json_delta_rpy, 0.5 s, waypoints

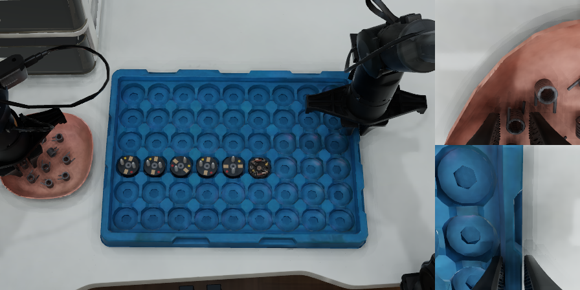R 271 -249 30, 1 0 -100, -9 -100 0, 12. L 252 240 19, 0 0 -100, 50 -87 0, 18. Camera -160 -11 970, 40 -3 -91, -8 -100 0

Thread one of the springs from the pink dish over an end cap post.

{"right": {"rotation": {"roll": 0.0, "pitch": 0.0, "yaw": -0.1}, "grip": 0.00}, "left": {"position": {"x": 0.0, "y": -0.8, "z": 0.0}, "rotation": {"roll": 0.0, "pitch": 0.0, "yaw": 0.6}, "grip": 0.04}}
